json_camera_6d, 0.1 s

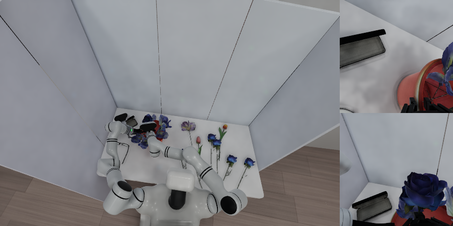R -154 96 1266, -23 -31 92, 97 -11 20, 1. L -222 144 1324, 32 19 93, 92 -29 -26, 21. Camera 1361, 1 -53 -85
{"right": {"position": [-0.154, 0.096, 1.266], "rotation": [-0.042, -0.945, -0.323, 0.973, -0.112, 0.202], "gripper": 0.001}, "left": {"position": [-0.222, 0.144, 1.324], "rotation": [-0.218, -0.938, 0.270, 0.922, -0.289, -0.259], "gripper": 0.021}}

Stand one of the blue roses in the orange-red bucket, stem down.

{"right": {"position": [-0.160, 0.110, 1.274], "rotation": [-0.046, -0.959, -0.280, 0.971, -0.109, 0.214], "gripper": 0.000}, "left": {"position": [-0.222, 0.144, 1.324], "rotation": [-0.218, -0.938, 0.270, 0.921, -0.289, -0.260], "gripper": 0.000}}
